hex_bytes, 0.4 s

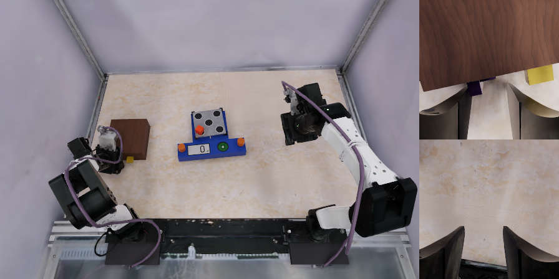R 256 797 442, -9 91 40, 98 0 21, 44. L -407 946 430, 15 78 60, 98 -3 -20, 41. Camera 967, -4 87 49, 100 4 0

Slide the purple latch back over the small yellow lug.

8008008008008008007F87F180C6527F27DB8018AA
